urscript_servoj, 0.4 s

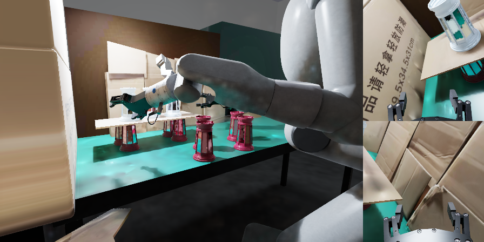R joints -19 21 -2 -101 -12 -15 8, 474 -208 163, 94 34 -1, 30 -80 53, 71. L joints 7 13 -18 -105 25 7 -40, 510 317 172, 93 -19 -32, -35 -75 -55, 71. Camera 93 774 252, 43 -88 -19, -90 -44 0
servoj([-0.3255, 0.3642, -0.0362, -1.7669, -0.2057, -0.2573, 0.1424]) # right
rq_move(0) # right
servoj([0.1195, 0.2192, -0.3226, -1.8286, 0.4424, 0.1272, -0.6972]) # left
rq_move(0) # left

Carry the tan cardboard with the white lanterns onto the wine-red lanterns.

servoj([-0.2242, 0.4323, -0.0882, -1.5794, -0.4179, -0.5132, 0.0635]) # right
servoj([0.1035, 0.2821, -0.2632, -1.6574, 0.5533, -0.1898, -0.5297]) # left
